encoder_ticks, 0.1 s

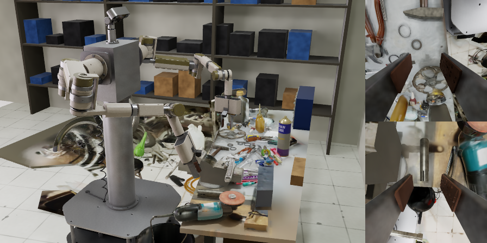R joints -12 41 -96 65 64 43, 553 -314 114, 39 6 -92, 17 -99 0, 46. L joints 10 58 -85 -82 84 46, 540 287 112, 0 0 -100, -99 16 0, 46. Camera 984 -1678 867, -32 88 -34, 94 34 0
1909,2520,958,2789,2775,2535,46,2158,2703,1081,1114,3005,2573,46

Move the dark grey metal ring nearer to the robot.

1909,2520,958,2789,2775,2535,46,2125,2676,1045,1089,3027,2562,46
